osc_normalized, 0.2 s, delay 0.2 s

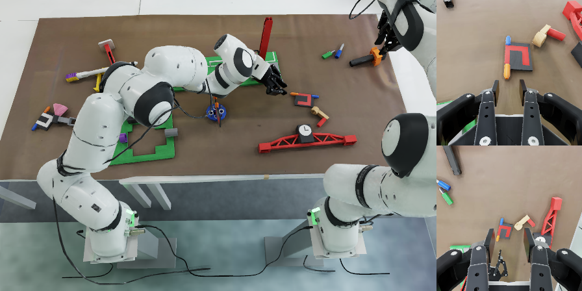R 443 -509 319, 0 0 -100, -100 -7 0, 40. L 484 -254 39, -13 -75 -65, -99 14 3, 34. Camera -249 16 1089, 42 0 -91, -2 -100 -1

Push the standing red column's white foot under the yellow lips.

[-0.009, -0.002, -0.009, -0.002, 0.003, -0.002, 0.08, -0.001, -0.034, -0.027, 0.000, 0.000, 0.000, 0.22]
